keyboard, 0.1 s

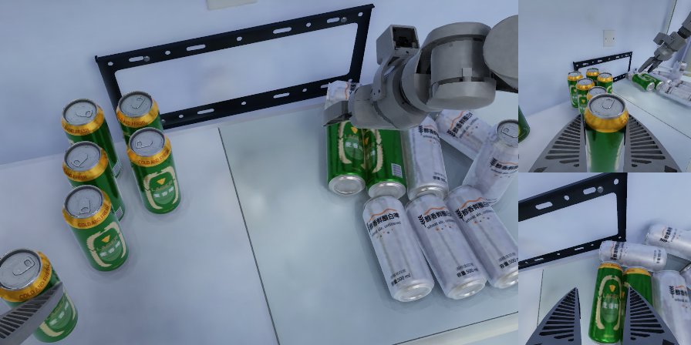R 155 714 609, -18 85 49, 98 16 8, 82. L -282 639 288, 40 40 82, 90 -2 -43, 70. Camera 826, 0 82 58, 100 0 0

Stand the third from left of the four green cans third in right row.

R> a1 f5 w1 k1 L> x41
